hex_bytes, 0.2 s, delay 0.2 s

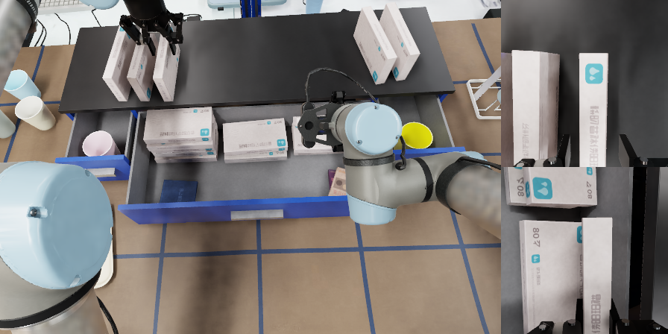R 161 677 427, -2 82 57, -2 -57 82, 22. L -235 571 569, 0 100 0, 100 0 -1, 45. Camera 808, -5 91 41, 100 5 0

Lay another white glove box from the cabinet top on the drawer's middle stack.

8018067F58008008006037F97FF7E980080280CE31
